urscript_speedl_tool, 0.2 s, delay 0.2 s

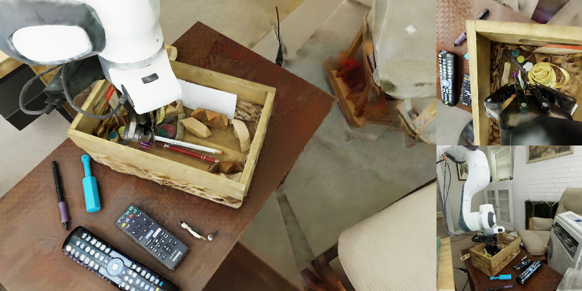R -132 506 281, -7 99 -9, 22 10 97, 6. Camera 545, -1 89 45, 100 1 0

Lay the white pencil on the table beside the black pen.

speedl(in_tool([-0.002, 0.000, 0.000, 0.00, 0.00, 0.00]), a=5)
rq_move(254)
